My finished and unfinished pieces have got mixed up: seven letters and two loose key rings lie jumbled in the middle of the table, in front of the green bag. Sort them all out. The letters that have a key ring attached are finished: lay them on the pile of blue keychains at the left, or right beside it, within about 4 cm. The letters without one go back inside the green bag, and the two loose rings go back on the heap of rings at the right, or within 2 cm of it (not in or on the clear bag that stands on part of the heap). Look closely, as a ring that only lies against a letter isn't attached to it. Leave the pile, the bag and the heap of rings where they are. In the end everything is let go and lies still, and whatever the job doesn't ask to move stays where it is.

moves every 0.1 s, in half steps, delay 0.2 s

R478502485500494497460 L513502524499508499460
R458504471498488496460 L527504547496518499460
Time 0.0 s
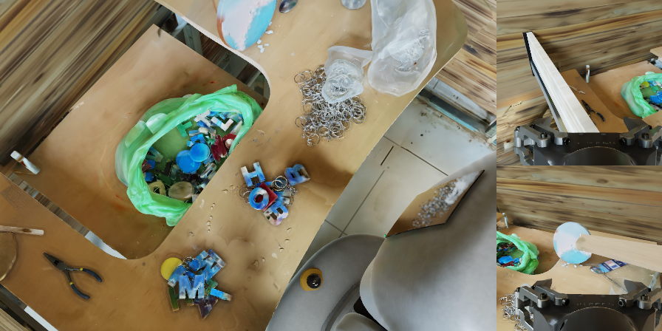C570 R580674404421557523528501596103e684647310 L432677230461558572588500547104e545647145

R427508446498480493460e511450544 L548510580493532496460e451440481
R409512436498476490477e510434559 L560514599490538496477e432426479
R402524420498470487489 L567526606487542496489
R405530417500470489500 L572532607490544496500
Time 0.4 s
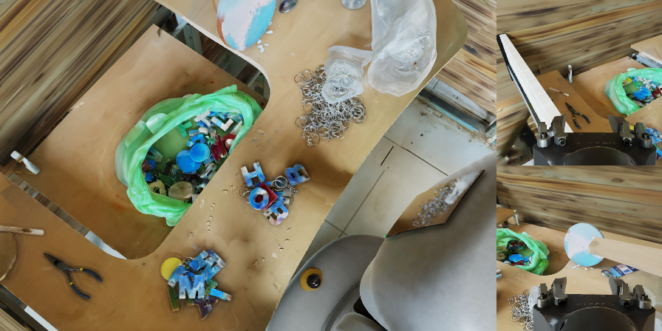C570 R569675398421560515520501598059e685643317 L438678242474561575594500533060e538641144

R410542411502462483500e481442607 L573546600484548499500
R415550410504454479500e465430635 L570556595479552505500e365448517
R424562411505450474500 L571568590476554505500e354448532
R433568414505452474500 L571578582475552506500
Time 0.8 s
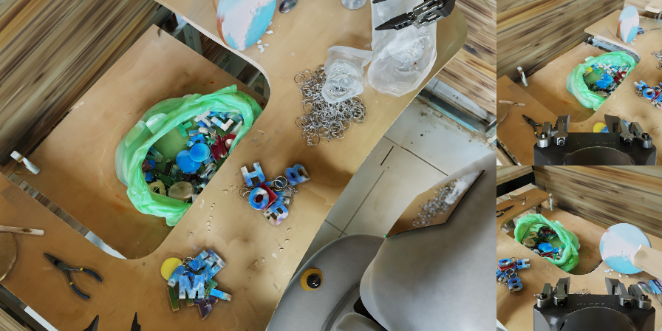C570 R550682382426568497495499600052e682633336 L451686263498569573600502501053e517633144

R436570414505452474500 L568580579476550505500
R437572415505454474500 L565580576476550505500
R436566414505468474500 L558576569479546505500
R437562412506480473500 L552570564479540505500
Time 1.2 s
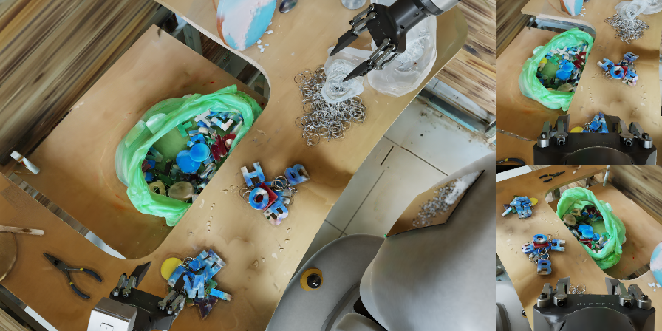C570 R536695364444580478461498592052e666624365 L464701281519581556593503463053e486626155

R437556404508500472500 L536554546483530503500
R434554410516518466500e236328582 L525536532490522502500
R443560409522524460500e198352546 L507520513494508500500
R440562404523526458500e178394504 L503508503
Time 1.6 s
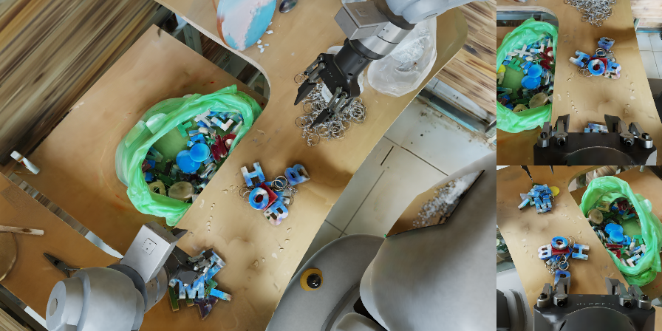C570 R523704348457586473453504588052e640615385 L474712292529587540581500441053e464625174

R438560400522526460500e184424463
R435556400519524463500e205442423
R449542421514518474500e280458414
R458526451510510487500e367474428
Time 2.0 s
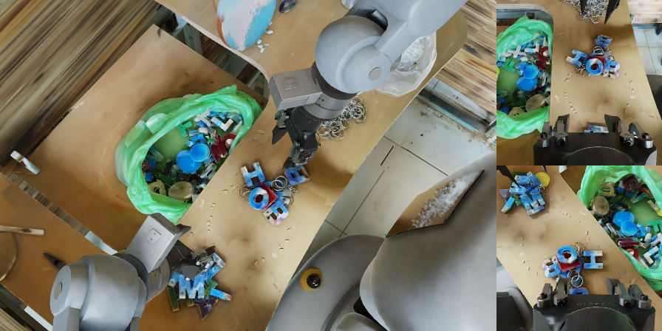C570 R510714329478597489471504596052e586593388 L475714294530588537578499438053e461625178

R479510488506506494500
R489500500
R496498504
hold
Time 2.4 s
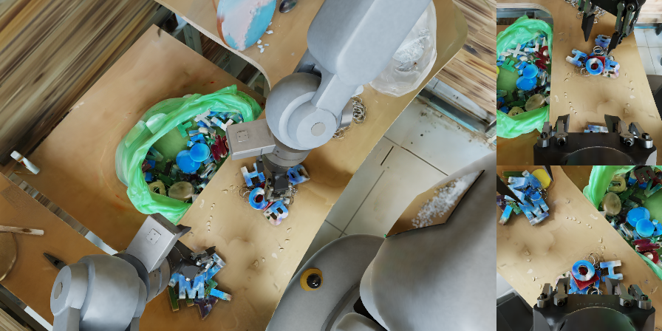C570 R504719320487599496478501598052e559588376 L475714294530588537579499438053e461625178

hold
R497518497500510497500
R496534493501518493500
R498548490501522490500
R496550490501524490500
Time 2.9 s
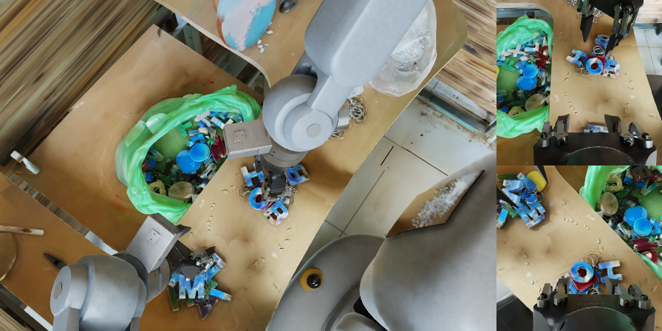C570 R504721320488599497483501599052e557589375 L475714294530588537579499438053e461625178

R498542493501516493500
R496530496500508497500e492556517
R499526499e505560527
R500526494
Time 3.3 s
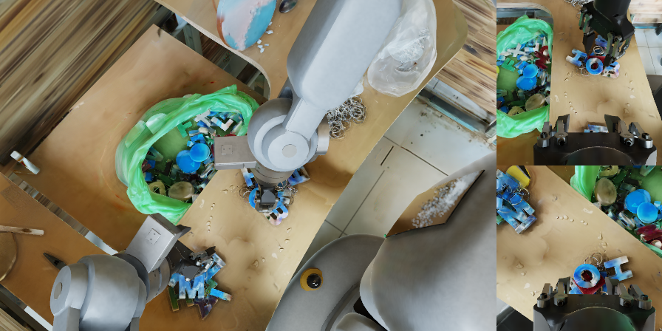C570 R503729318493600499496501600052e549595373 L475714294530588537579499438053e461625178

R501516496
R500506500e502514504
hold
hold
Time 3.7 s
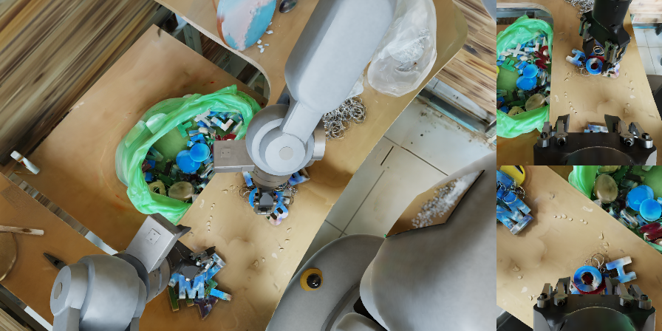C570 R503733318494600499497501600052e549602376 L475714294530588537579499438053e461625178

hold
hold
R500500500500500500460
R500500500500500500460
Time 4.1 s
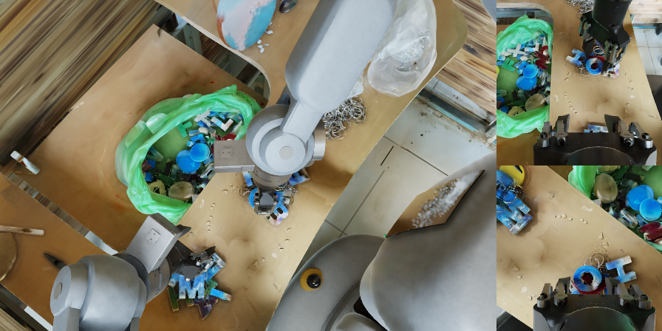C570 R503733318494600499497501600052e549603376 L475714294530588537579499438053e461625178

R500500500500500500460
R500500500500500500460
R500500500500500500460
R500486500
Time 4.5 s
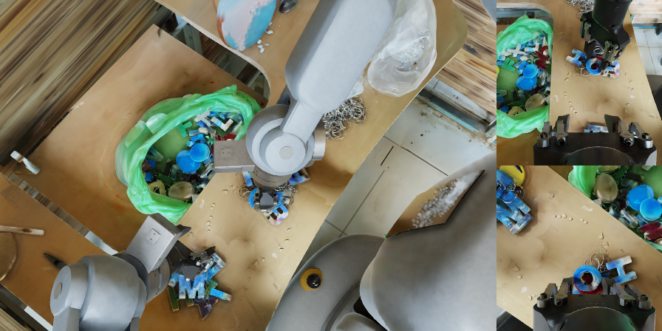C570 R503733318494600499497501600041e549603376 L475714294530588537579499438053e461625178

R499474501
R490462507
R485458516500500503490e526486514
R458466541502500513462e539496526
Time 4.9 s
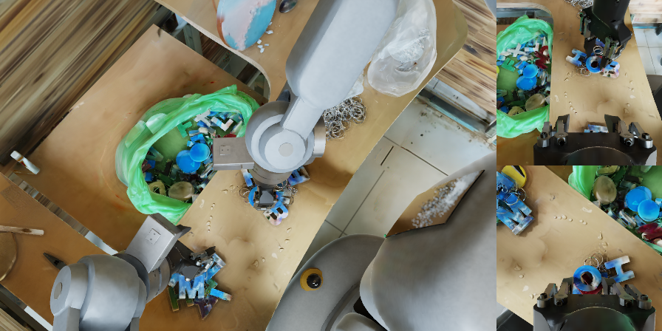C570 R503730318494600498497501600040e551601377 L475714294530588537579499438053e461625178

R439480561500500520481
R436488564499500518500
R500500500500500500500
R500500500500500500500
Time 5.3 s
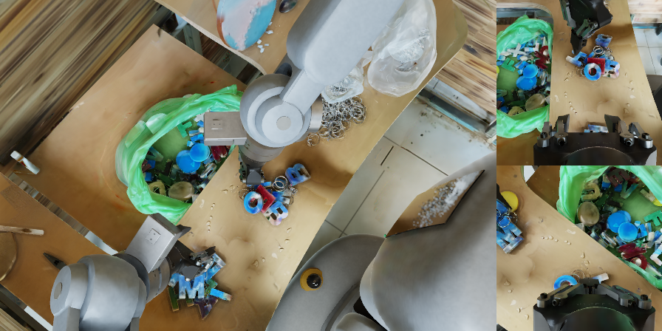C570 R494724327484599499496501600000e557600381 L475714294530588537579499438053e461625178

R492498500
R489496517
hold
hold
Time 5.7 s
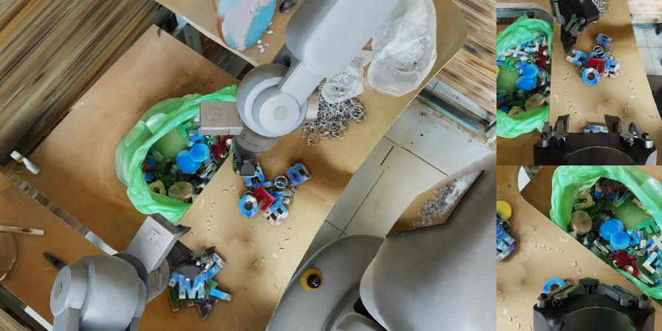C570 R492723329483598499496500600000e559601382 L475714294530588537579499438053e461625178

hold
R507500487500488497540 L485498475
R512498479501476493540 L473496450
R518494464504462490540e467462465 L466496443
R517490456504452490524e458450454 L472496451
R517490459505450489512 L484498473
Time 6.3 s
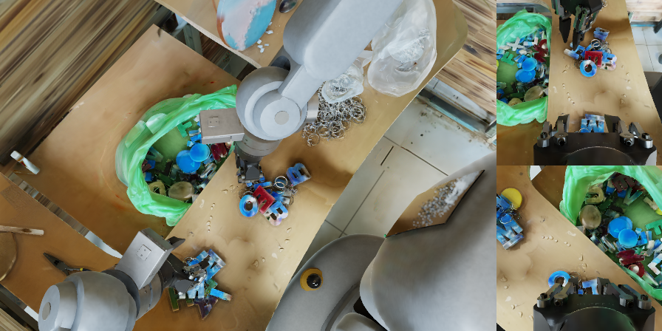C570 R494724327486599498487501599027e558600381 L472714289530588536579499438053e464625174

R520494461504454487505 L494498492
R512494473505464491500e456428419
R508494488506476494500e470450438
R501496499503488497500
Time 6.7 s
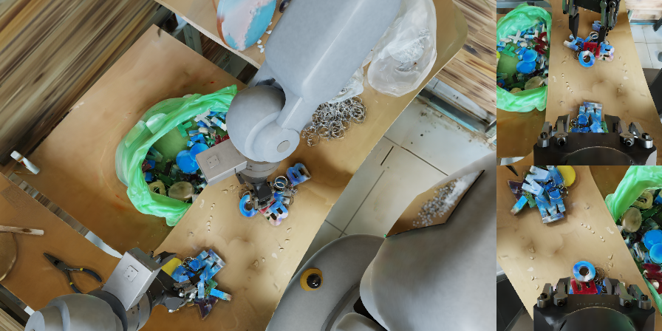C570 R498722316496600496451502587051e548587368 L469714282530588537579499439053e469625169

R497498503
R497500503
hold
hold
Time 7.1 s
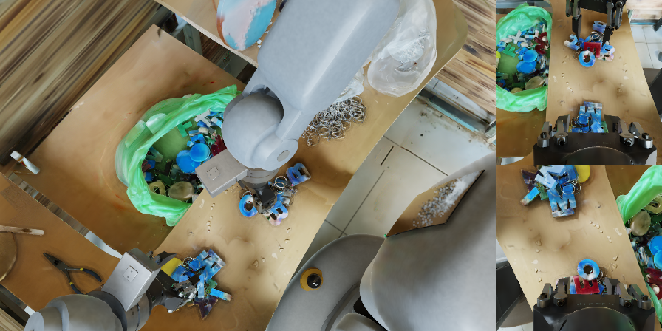C570 R499722315499600497445502583051e544582361 L469714282530588537579499438053e469625169

R496522502
R496544502501498501500
R500554500
R501552499500496500500
R499540499
R500532497
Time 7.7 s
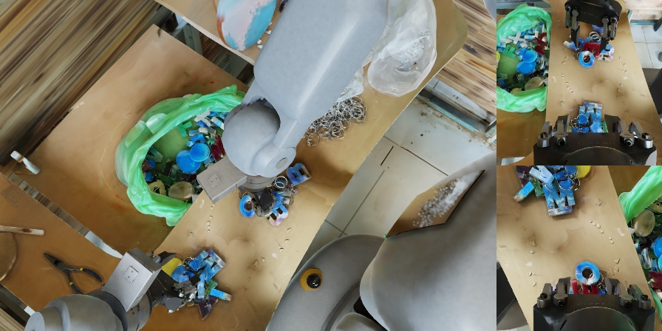C570 R498728315498600498444501583051e541586361 L469714282530588537579499438053e469625169

R499526499
R500526500
R500516500
R499506499
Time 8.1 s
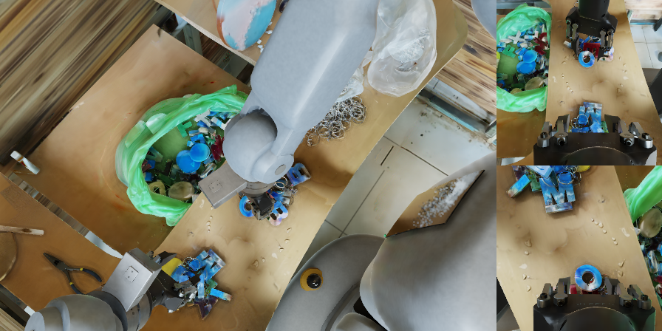C570 R498735315498600498443501582051e538592361 L469714282530588537579499438053e469625169

hold
hold
hold
R499500499500500500460
R500500500500500500460
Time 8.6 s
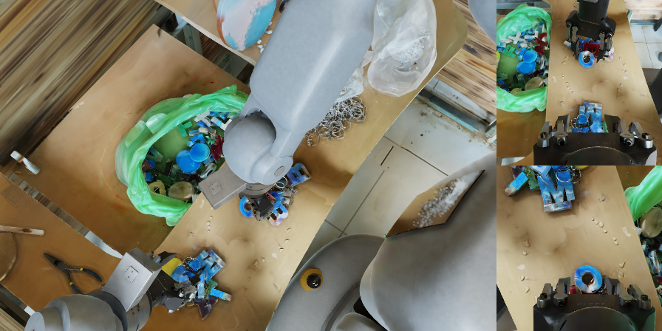C570 R498737315498600498443501582051e538593361 L469714282530588537579499438053e469625169

R500500500500500500460
R501500499500500500460
R501500499500500500460
R501486499
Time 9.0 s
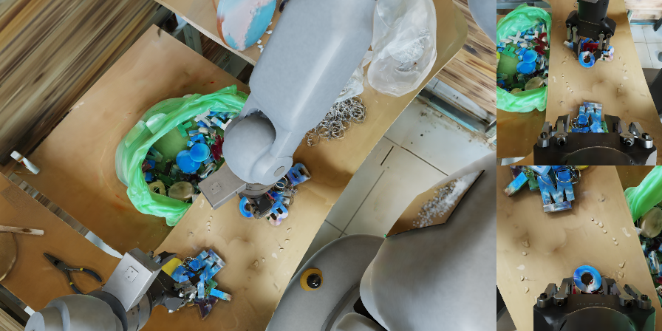C570 R498737315498600498443501582041e538593361 L469714282530588537579499438053e469625169

R501472499
R495452509
R490442516499502501490
R473454543496520510490
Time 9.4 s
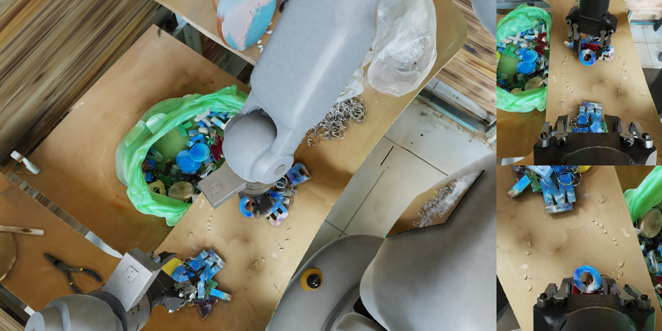C570 R498733315498600498443501582041e540591362 L469714282530588537579499438053e469625169

R460470565493536519490
R455480582495542520490e555488541
R455482582493540519490e549494536
R463486567496530516490
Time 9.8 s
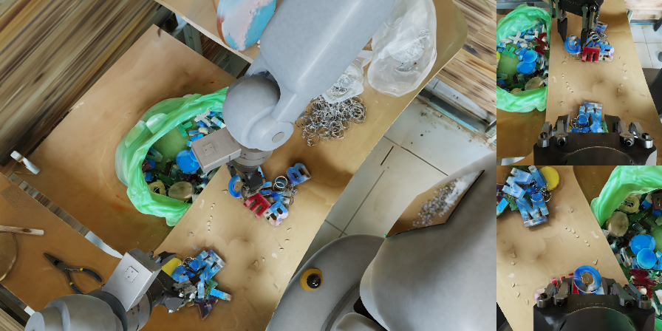C570 R492725324489599495457500590041e548586367 L469714282530588537579499438053e469625169

R471490553497522511490
R486494523497510506490
R493498513
hold
